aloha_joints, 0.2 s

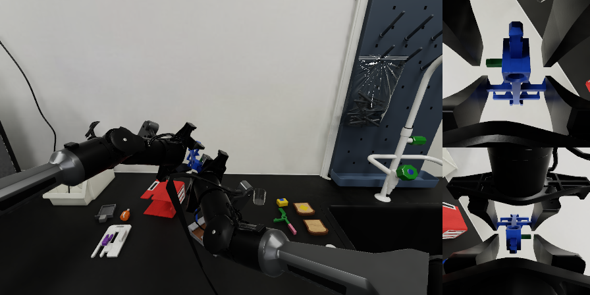R joints 47 115 -83 51 -41 77, 467 35 278, 95 29 8, 9 -51 86, 50. L joints -18 110 -102 -37 29 -29, 516 61 285, 77 -51 -38, -9 50 -86, 64. Camera -1 -16 531, 92 0 -39, 0 -100 0
[-0.321, 1.926, -1.776, -0.652, 0.505, -0.510, 0.75, 0.827, 2.004, -1.454, 0.893, -0.713, 1.347, 0.58]

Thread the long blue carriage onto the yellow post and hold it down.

[-0.318, 1.925, -1.773, -0.652, 0.504, -0.512, 0.27, 0.832, 2.009, -1.460, 0.909, -0.720, 1.332, 0.09]
